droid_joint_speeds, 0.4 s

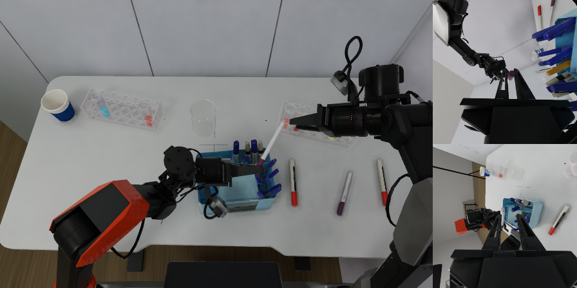R joints 4 110 -104 55 49 19, 354 -174 259, 28 78 -55, 16 -61 -78, 28. L joints -45 119 -53 -69 -44 116, 275 -90 204, 1 -100 2, 49 -1 -87, 13. Camera 5 -5 853, 45 1 -89, 1 -100 -1

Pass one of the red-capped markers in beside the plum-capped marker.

[0.04, -0.23, 0.60, -0.68, -0.47, -0.18, 0.62, -0.12, -0.14, 0.25, -0.23, 0.44, -0.65, 1.00]
